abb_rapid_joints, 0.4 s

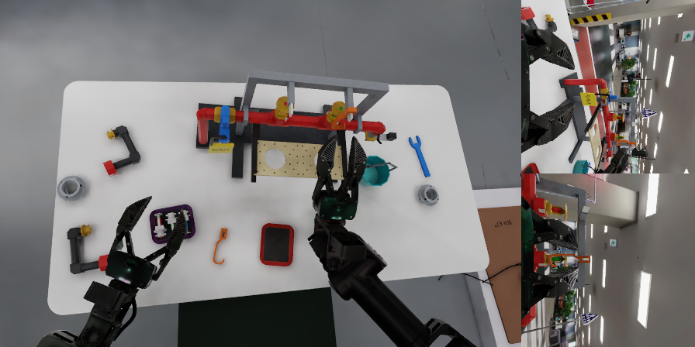R joints -9 -12 39 -81 11 -36 -51, 517 -93 275, 86 -8 50, -9 -100 0, 35. L joints 37 64 -8 -113 44 -29 4, 419 268 180, 90 -43 -10, -44 -90 -1, 65. Camera 306 191 850, 24 -17 -95, -7 -98 16
T_ROB_R: MoveAbsJ [-8.8,-11.6,38.8,-80.5,11.2,-35.6,-50.8], vmax, fine, tool0;
T_ROB_R: g_MoveTo 34.5;
T_ROB_L: MoveAbsJ [37.3,64.3,-7.6,-113.0,43.5,-28.9,4.4], vmax, fine, tool0;
T_ROB_L: g_MoveTo 64.7;

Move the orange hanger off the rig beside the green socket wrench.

T_ROB_R: MoveAbsJ [-9.2,-14.6,38.8,-93.6,4.3,-17.9,-47.4], vmax, fine, tool0;
T_ROB_R: g_MoveTo 33.4;
T_ROB_L: g_MoveTo 65.3;
